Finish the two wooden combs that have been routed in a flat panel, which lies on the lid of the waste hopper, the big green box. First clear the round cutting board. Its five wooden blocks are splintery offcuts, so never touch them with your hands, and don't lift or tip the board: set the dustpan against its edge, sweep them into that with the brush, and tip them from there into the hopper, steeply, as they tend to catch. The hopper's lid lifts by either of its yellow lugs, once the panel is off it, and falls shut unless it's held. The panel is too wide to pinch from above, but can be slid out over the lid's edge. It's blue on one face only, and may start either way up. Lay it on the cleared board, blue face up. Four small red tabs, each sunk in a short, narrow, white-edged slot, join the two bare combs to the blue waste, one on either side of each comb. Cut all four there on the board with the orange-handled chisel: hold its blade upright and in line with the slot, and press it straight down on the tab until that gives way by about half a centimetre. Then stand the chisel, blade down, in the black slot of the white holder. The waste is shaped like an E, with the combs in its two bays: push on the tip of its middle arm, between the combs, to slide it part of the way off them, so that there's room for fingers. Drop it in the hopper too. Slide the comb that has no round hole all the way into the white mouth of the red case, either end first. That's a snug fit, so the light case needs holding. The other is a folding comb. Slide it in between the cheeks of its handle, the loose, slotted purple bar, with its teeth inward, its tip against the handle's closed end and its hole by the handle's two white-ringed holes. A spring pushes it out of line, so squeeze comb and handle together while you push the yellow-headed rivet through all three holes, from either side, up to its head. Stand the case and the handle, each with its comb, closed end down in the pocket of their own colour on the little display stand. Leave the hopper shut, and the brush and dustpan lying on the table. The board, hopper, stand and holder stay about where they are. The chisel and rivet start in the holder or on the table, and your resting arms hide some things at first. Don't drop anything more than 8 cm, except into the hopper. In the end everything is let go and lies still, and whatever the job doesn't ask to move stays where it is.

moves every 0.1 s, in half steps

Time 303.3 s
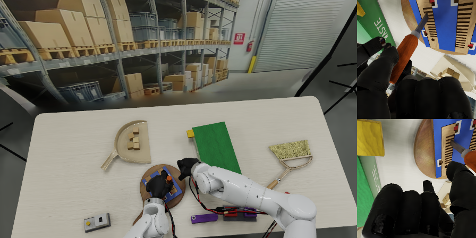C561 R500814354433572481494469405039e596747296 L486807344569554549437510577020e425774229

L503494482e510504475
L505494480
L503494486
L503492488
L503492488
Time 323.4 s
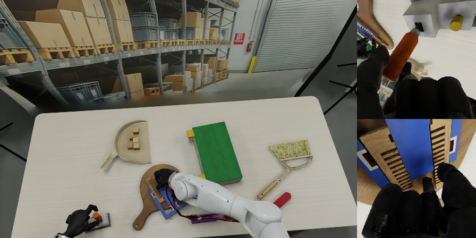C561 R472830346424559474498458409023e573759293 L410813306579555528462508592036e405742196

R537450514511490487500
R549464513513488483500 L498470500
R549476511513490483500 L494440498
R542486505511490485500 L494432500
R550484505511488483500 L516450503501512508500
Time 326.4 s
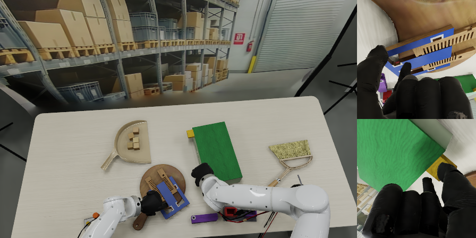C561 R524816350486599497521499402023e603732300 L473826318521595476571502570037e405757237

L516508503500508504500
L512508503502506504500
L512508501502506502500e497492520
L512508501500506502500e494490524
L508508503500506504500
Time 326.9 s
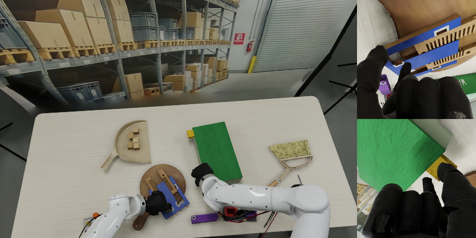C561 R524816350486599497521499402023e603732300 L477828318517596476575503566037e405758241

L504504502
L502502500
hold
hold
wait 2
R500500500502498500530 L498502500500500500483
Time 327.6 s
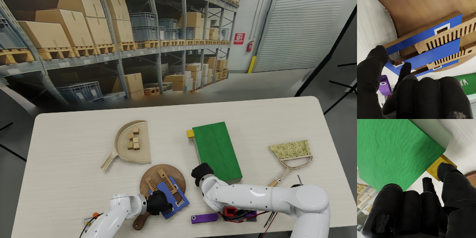C561 R524816350486599497521500402030e603732300 L477829318516596476576503565034e406758242

R500500500502498500530 L498502500500500500483
R502502498500500500514 L500500500500500500493
hold
hold
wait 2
L500508498506500502500
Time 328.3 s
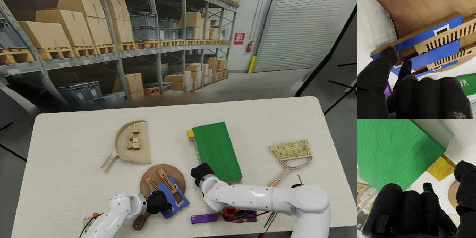C561 R524816350486599497521500402051e603732300 L477829319516596477576503565023e406758242

L498518498514498505500
R500508502 L501522492512498503500
R498514504 L501524490508500503500
R498520502 L500518494
R498520498 L500514496
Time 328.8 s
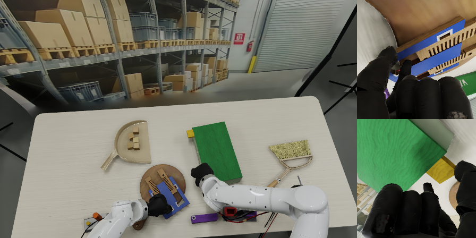C561 R524819351486599498521500402051e603733300 L477833318513598485575500566023e406759239

R498518498 L500510500
R498516498 L500508500
R496516500 L500508500
R498516498 L500508500
R498512498 L500506500
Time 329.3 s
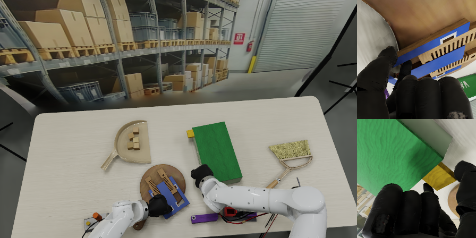C561 R524822351486599497521500402051e602735299 L477835318513598485575500566023e406759239

R498506500
hold
hold
hold
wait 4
R500500500500500500460 L500502500500500500478
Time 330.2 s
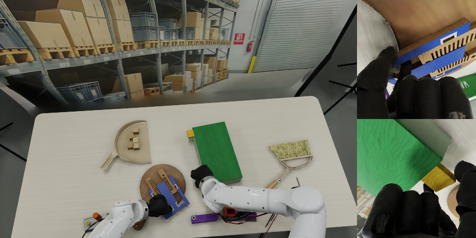C561 R524823350486599497521500402045e602735299 L477836318513598485575500566017e406759239

R500500500500500500460 L500500500500500500478
R500500500500500500465 L500498500500500500492
R500500500500500500466 L500498500500500500492
R500500500500500500466 L500500500500500500492
hold
R502474500497500516490 L500486500
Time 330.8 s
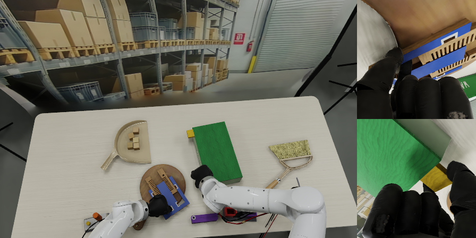C561 R524822350484599496521500402039e603735298 L477835318513598484575500566012e406759239

R504448500494500532490 L500472500
R508434503492502538490 L502462502
R514434503492502538490 L502462502
R518434505491500540490 L511452511
R522436505493500540490 L521440519
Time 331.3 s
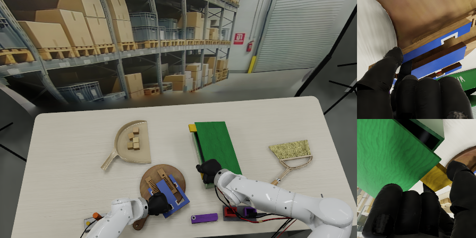C561 R526807351453587489522499402038e618731288 L478826319513598483575501566012e405758240

R528438506494502538490 L536444534504502500492
R532440506492502538490 L547456543506502502492
R536442508492500538490 L553464544506504502492
R540446509494500538490 L553466544506504502492
R544450509494502538490 L549466543504502504492e526508556
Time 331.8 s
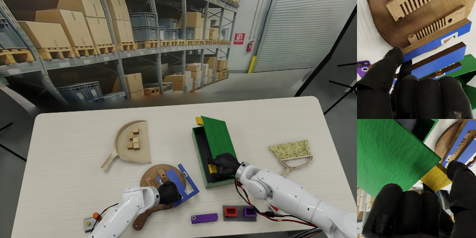C561 R534792353425565484522500402038e629727277 L489817328509599487576502565012e412762249

R545454511492502538490 L549466543504504506492e526502560
R549458511492502538490 L549466545505506508492
R553460512492502538490 L549466543505506508492
R555464514492500538490 L549464543505506510492
R557468514494500536490 L549464543507506513492
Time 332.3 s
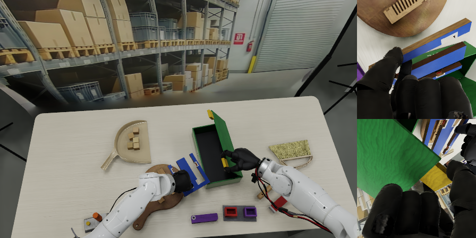C561 R546782355408533479522500402038e633726270 L501809339500600490579506562012e421763264

R549478511494502530490 L549462543507508513492e538482567
R541484511494502524490 L547464541507508514492e537474571
R530490508497502518490 L545462543507508518492
R522494505497500512490 L547462541507510516492
R514496503497500508490 L549468543507510516492
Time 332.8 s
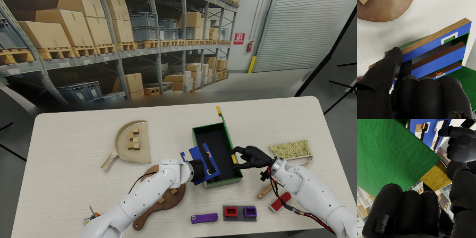C561 R554778357404516479521500402038e633727270 L513800349485599496582515556012e433758280

R510498503498500506490 L549474543507508518492
R504500502 L552498539507508518492e556460556
L550520537505508516492e555460548
L538540531503506516492
Re500508494 L536546524503504512492
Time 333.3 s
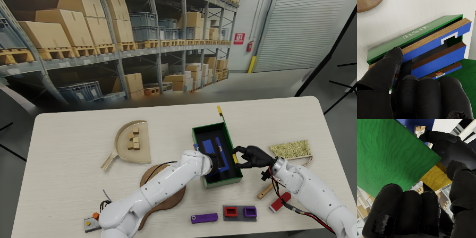C561 R555778357403514478522500402038e632727270 L525803358471596502582524552012e448751291

Re500508494 L533548520501504510492
L529540516501504510492e543480517
L521530513501502508492e535478516
L509514511
L507512509502502504492
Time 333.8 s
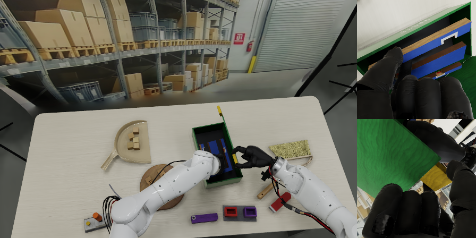C561 R555778357403513478522500402038e632728270 L531811361465593504582529550012e457748294

L511514511
L514514507500502502492
L508512507500502504492
L508510507
L510510507e515484509
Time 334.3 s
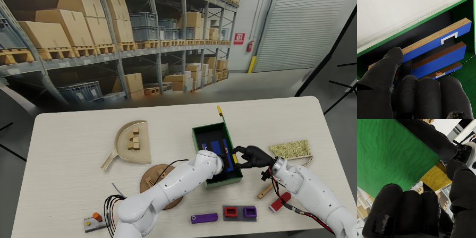C561 R555778357403513478522500402038e632728270 L534815362463593504582530549012e462747295

L510510507502500502492e515484509
L505506508
L504502504
hold
hold
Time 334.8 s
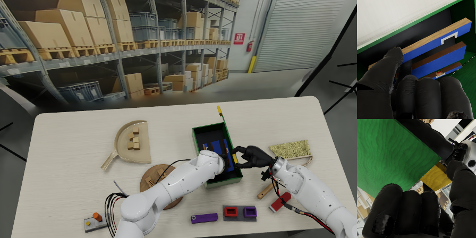C561 R555778357403513478522500402038e632728270 L534816363462592505581531549012e464745295

hold
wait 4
L500500500500500502537
L500500500500500502537
L500500498500500500521
hold
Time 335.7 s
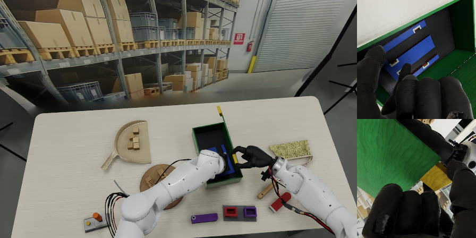C561 R555778357403513478522500402038e632728270 L535816364462592506581531549042e464745296

hold
hold
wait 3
L486476497
L470450494
L456436497502498496500
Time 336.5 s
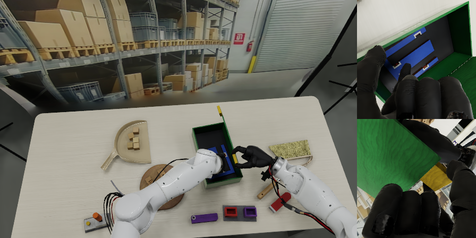C561 R555778357403513478522500402038e632728270 L530810362461592505581532549042e458745295

L452436497505494490500
L444460500509486481500
L444482500512480475500e404516470
L440498498512478473500e408520460
L442498498512480471500
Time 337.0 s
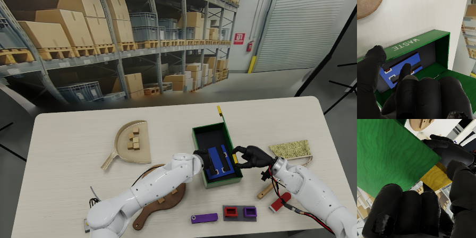C561 R555778357403513478522500402038e632728270 L515803363479597508576511564042e436748289

L440500498510480471500
L440498498510478473500
L442498498512476473500
L442500498512478473500
L440502498512478473500
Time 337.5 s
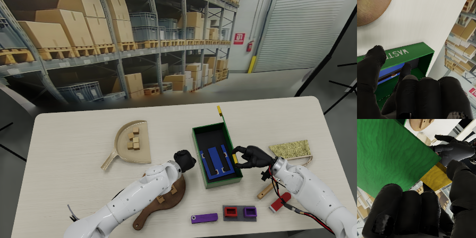C561 R555778357403513478522500402038e632728270 L500803363502599517560485578042e419752275

L438500502512476473500
L438502500510478473500
L438502500510478471500
L438502500512476471500
L438502500512476473500
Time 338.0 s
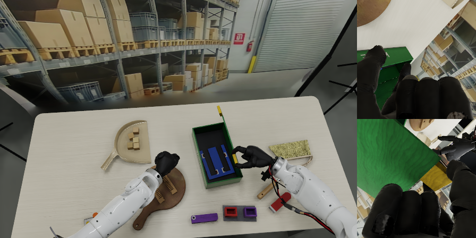C561 R555778357403513478522500402038e632728270 L484802364523593530536463586042e409754260

L438502500510476473500
L436502500510476473500
L436506502510476475500
L434510504508474474500
L432510504506474474500
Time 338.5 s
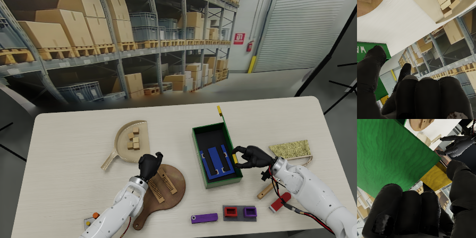C561 R555778357403513478522500402038e632728270 L469802365537582545505450587042e406756250

L429510505506472476500
L429514507504470476500
L433516508502472476500
L435516510500470476500
L433516510497468478500
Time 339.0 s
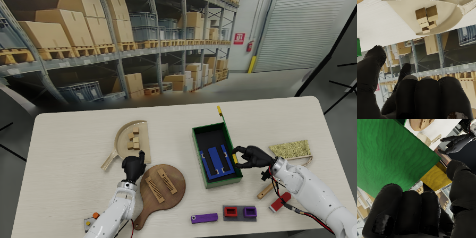C561 R555778357403513478522500402038e632728270 L452805367541572556471452583042e407759244

L437520510495470478500
L437522512495470478500
L437522514493468480500
L437524516491468481500
L439524516489470481500
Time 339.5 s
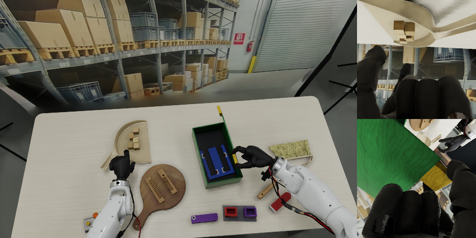C561 R555778357403513478522500402038e632728270 L437811370538568562441466573042e412764243

L439526516487470479500
L439524516487470479500
L439522518487468481500
L445522516489472483500
L455516515491476485500
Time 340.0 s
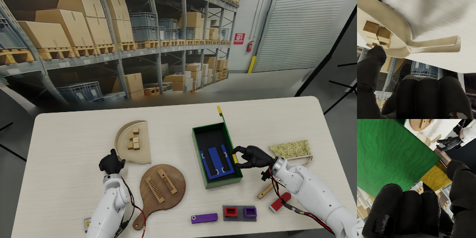C561 R555778357403513478522500402038e632728270 L423818373534569564419486558042e416767247

L461514511491480489500
L477504511496490494500
L479504509498492496500
L480508507496490494500
L482508507496490494500
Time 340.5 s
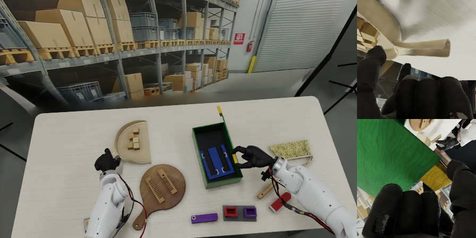C561 R555778357403513478522500402038e632728270 L417821375532570564413494550042e418768250

L484504507496492496500
L484504505496492496500
L484504505498492496500
L484506505498492496500
L488504505496494496500
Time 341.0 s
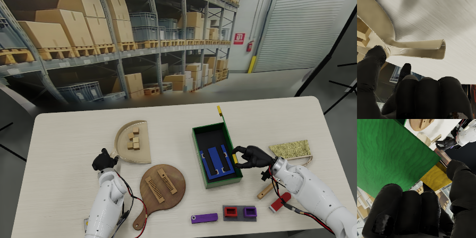C561 R555778357403513478522500402038e632728270 L414822376531571563410499544042e420768252

L492500503
L496498502
hold
hold
L494510506500504500500
L491520507500510500500
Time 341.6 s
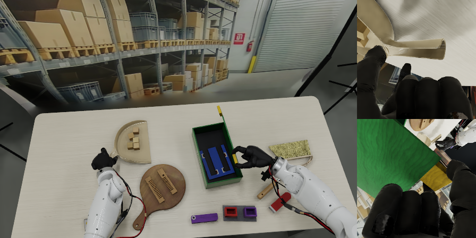C561 R555778357403513478522500402038e632728270 L413823377532571563411500546042e420768253

L494526506500506500500
L494524502
L500518500
L500510500
L502510502
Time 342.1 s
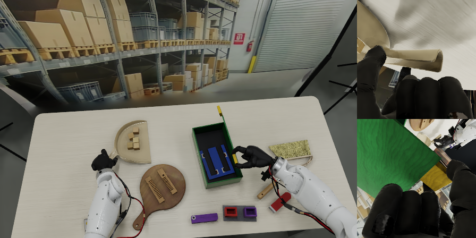C561 R555778357403513478522500402038e632728270 L412828377533571562412501547042e421768254

L502512502
L502514502
L500514502
L500508500
hold
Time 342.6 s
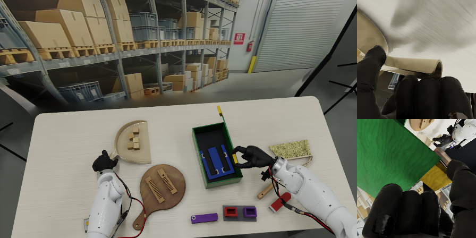C561 R555778357403513478522500402038e632728270 L412831377533571562412501547042e422769255

hold
hold
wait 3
L500500500500500500460
L500500500500500500460
L500500500500500500484
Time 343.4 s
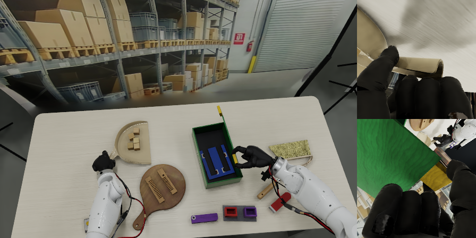C561 R555778357403513478522500402037e632728270 L412831377533571562412500547020e422769255

L500500500500500500484
L500500500500500500484
hold
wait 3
L500478500504498494490
L500456500509494489490
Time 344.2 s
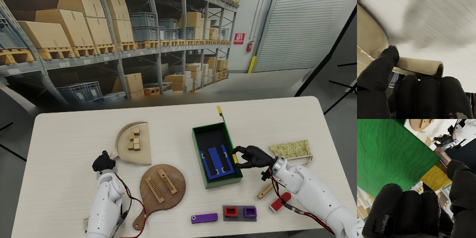C561 R555778357403513478522500402038e632728270 L412830377534570563412501547020e422769254

L514440503511496485490
L530434506511502483490
L548448507509508489490
L556466506506512496490
L564478504504516496490
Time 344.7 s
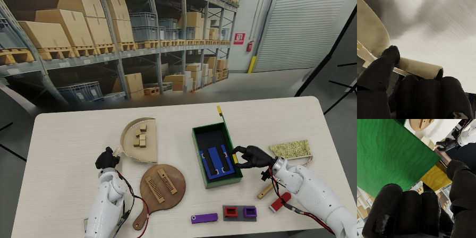C561 R555778357403513478522500402037e632728270 L422818378544561566414507551019e420769250

L566480504504518496490
L566478506504516498490
L566480506504516498490
L568478506504516498490
L568476508504516498490
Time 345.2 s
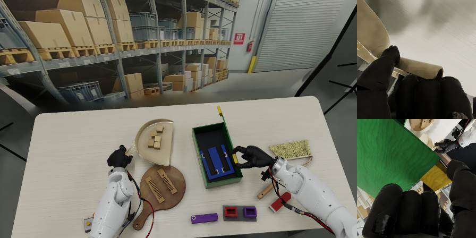C561 R555778357403513478522500402037e632728270 L438815378554559560422507563019e421769250

L567476510504518496490
L568476508504518496490
L566476508504516498490
L568474508504516498490
L568474508504516498490
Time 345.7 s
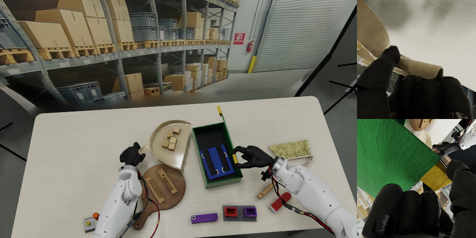C561 R555778357403513478522500402037e632728270 L455811379563557553432507573019e422769252

L568474508502516498490
L567476510500516500490
L567472512502516502490
L561474512502516504490
L553476512500512506490
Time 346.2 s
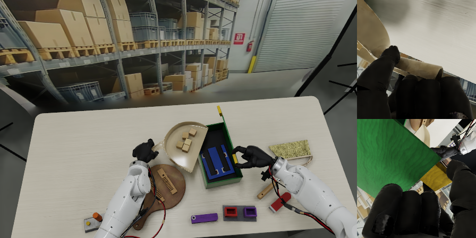C561 R555778357403513478522500402037e632728270 L469807381568559544442506581019e424769257

L541480511498510504490
L526484508500506502490
L518486507502504502490
L520490505500504502490
L522488505500504502490
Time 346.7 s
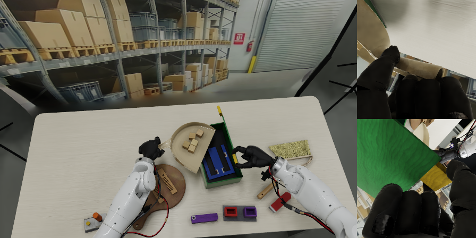C561 R555778357403513478522500402037e632728270 L477804382569562539447505585019e426768261

L518488507500504502490
L516490507
L514490507500504502490
L514492505
L512490505
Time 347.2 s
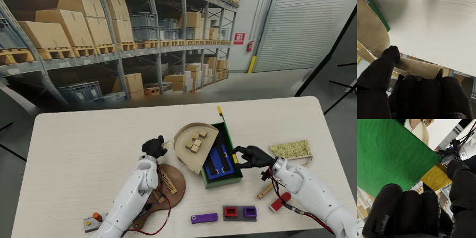C561 R555778357403513478522500402037e632728270 L480803383569563536449505586019e427767263

L508492505
L504494504
L502494504
L500494502
L500494502
L500494502
L500494502
L500496502
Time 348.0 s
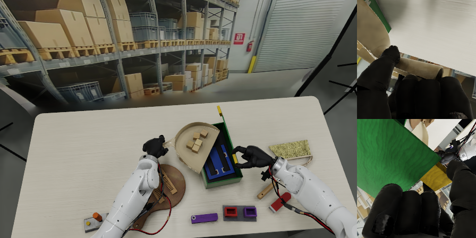C561 R555778357403513478522500402037e632728270 L481803383569563536449505586019e427767264

hold
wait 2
L510486499507502513490
L518474497514502525490
L530466494518504529490
L533464490518502531490
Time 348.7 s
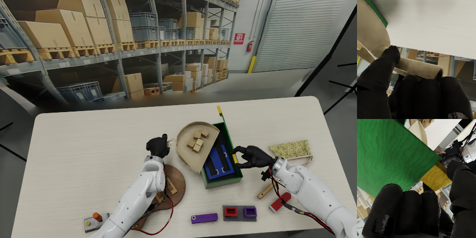C561 R555778357403513478522500402037e632728270 L484797383557570543450487586019e427766266

L535456486518500531490
L539452481516500531490
L543450479514500531490
L546452477514500529490
L552454475514498529490e526494528
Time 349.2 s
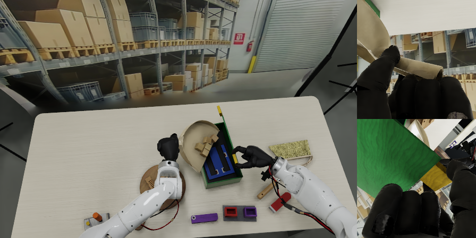C561 R555778357403513478522500402037e632728270 L492785378534576555455462581018e429762272

L552460473514498531490e534498528
L556466472510496527490
L554470473510494529490
L560470476512496529490e559504524
L558480474508494527490e565514512
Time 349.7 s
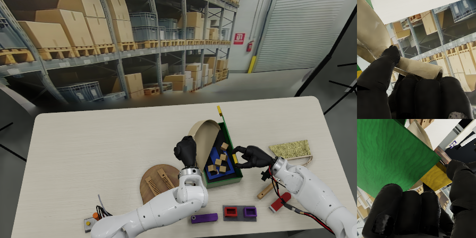C561 R555778357403513478522500402037e632728270 L505774372510575565464441573018e440761280

L533496484503496516490
L531500486501496514490
L529496488505494518490e555528484
L541492485505496516490e562536474
L517510489499496508490
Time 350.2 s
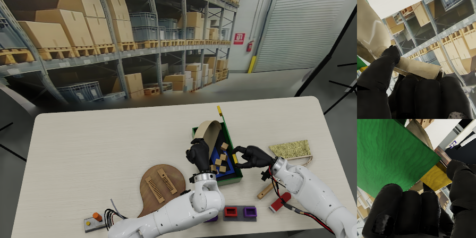C561 R555778357403513478522500402037e632728270 L514771368497572569470434569018e453766278

L513508493499496508490
L514500495501496510490e533518480
L521500491501498508490e538522474
L513506493500498506490
L510506495499498508490
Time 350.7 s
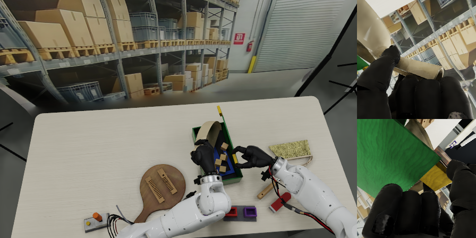C561 R555778357403513478522500402037e632728270 L517770367491571570473431567018e459769275

L512502495501498508490
L514502493501498508490e529512482
L512502495500498506490e527514480
L506508496
L500506500
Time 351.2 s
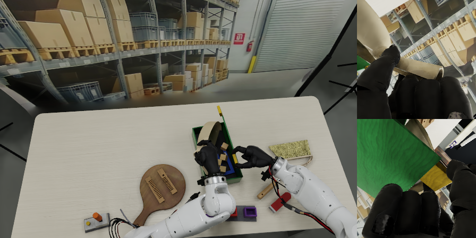C561 R555778357403513478522500402037e632728270 L520770366487570570475429566018e464770273

L500504500
L500504498
L500504498
L500504500
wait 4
L480504501498500494490
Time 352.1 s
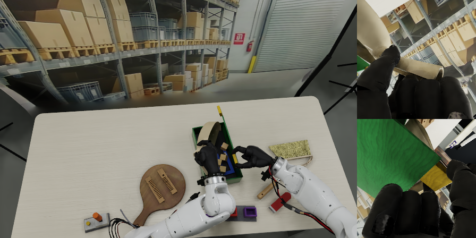C561 R555778357403513478522500402037e632728270 L519770366487570570475429566018e463771272

L458506501497500486490
L446504502497498482490
L450500501497500484490e468516472
L452500501497500484490e472518468
L448504501495498482490
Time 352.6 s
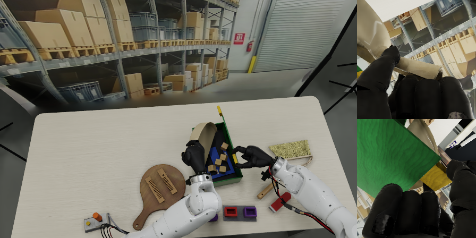C561 R555778357403513478522500402037e632728270 L507772367497574567466436569018e454774267

L442504504497500480490
L438502504499500480490
L433510506501502478490e457514453
L437514508506506474490e460518439
L437528510510508473490
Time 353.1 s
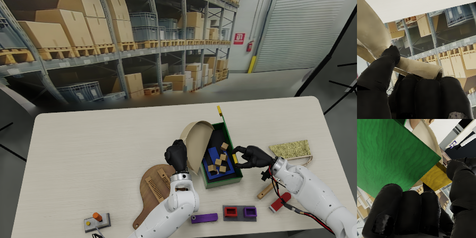C561 R555778357403513478522500402037e632728270 L495775368514573567457443570018e444776259

L441530512514512473490
L445534512516512473490
L447536513518512475490e490514435
L445542512516512475490e500512442
L441548514514510473490
